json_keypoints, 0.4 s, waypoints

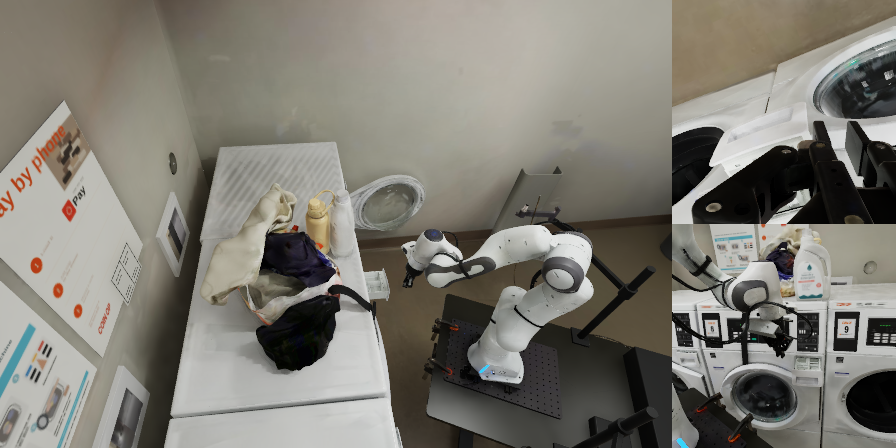R 395 -135 -153, 16 -1 -99, -2 100 -1, 19. Camera 394 829 1170, 22 -66 -72, -95 -32 0
{"arm": {"points": [375.7, -134.0, -34.9, 395.4, -154.4, -153.0, 394.5, -115.7, -153.5]}}

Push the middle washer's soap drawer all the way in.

{"arm": {"points": [387.9, -176.2, -81.4, 417.7, -184.8, -197.7, 416.1, -164.8, -197.9]}}
